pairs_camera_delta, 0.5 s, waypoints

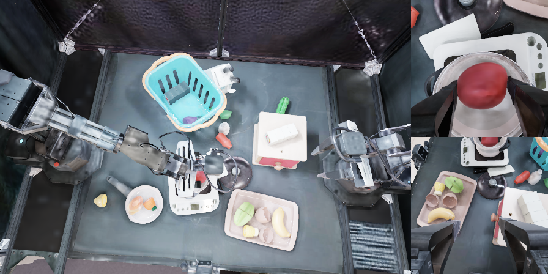R 286 68 704, -66 31 69, -9 -94 34, 48. L -22 109 839, 39 26 88, 3 96 -29, 53. Camera 923, 2 -34 -94

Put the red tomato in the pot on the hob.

R: position x=+0 y=+0 z=+0 rotation rx=+0.0 ry=+0.0 rz=+0.1 grip=+1 | L: position x=+2 y=+5 z=+27 rotation rx=+0.1 ry=-0.1 rz=-0.5 grip=-41
